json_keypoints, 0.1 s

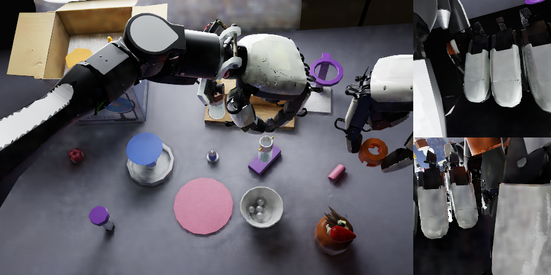R 406 -191 145, -70 52 -48, -60 -80 0, 32, tips 40 99 68, 43 42 73, 22 73 5, 37 71 -9, 48 71 -25. L 466 -54 128, -67 -24 -71, 32 -95 1, 12, tips 45 -89 67, 44 -50 70, 22 -72 11, 34 -72 -3, 47 -70 -18. Camera 136 -7 712, 47 7 -88, 1 -100 -8
{"right": {"points": [490.3, -253.4, 202.4, 421.3, -169.8, 144.8, 390.4, -211.2, 145.0], "thumb": [39.8, 99.2, 68.1], "index": [43.0, 42.1, 73.4], "middle": [22.1, 73.5, 4.7], "ring": [36.7, 71.4, -9.1], "little": [48.4, 70.5, -25.3]}, "left": {"points": [546.3, -25.6, 213.0, 471.6, -69.2, 128.4, 461.1, -38.8, 128.0], "thumb": [44.6, -89.0, 67.4], "index": [44.0, -49.9, 70.4], "middle": [21.9, -72.3, 10.9], "ring": [34.5, -71.7, -3.2], "little": [47.1, -70.1, -18.2]}}

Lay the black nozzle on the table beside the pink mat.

{"right": {"points": [490.5, -253.5, 202.3, 418.7, -173.7, 144.7, 393.3, -207.7, 144.9], "thumb": [39.8, 99.5, 68.2], "little": [48.3, 70.5, -25.4]}, "left": {"points": [537.7, -14.2, 209.8, 461.8, -53.9, 125.0, 454.3, -32.9, 124.7], "thumb": [44.6, -89.1, 67.4], "ring": [34.4, -71.7, -3.3]}}
